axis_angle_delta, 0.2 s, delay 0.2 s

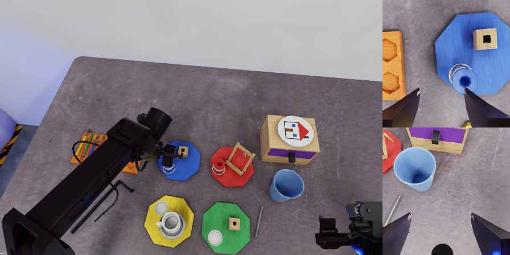R 294 -314 200, 57 8 -82, 14 -99 0, 69. L 440 143 99, 26 -1 -97, -8 -100 -1, 50. Camera 152 -4 782, 51 7 -86, 12 -99 -1

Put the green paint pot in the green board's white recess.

right position: 0.0 0.0 0.0; rotation: -0.97 -0.01 -0.23 0.1; gripper: 7.0
left position: 0.3 10.7 0.0; rotation: 0.19 0.41 -0.89 23.2; gripper: 5.1
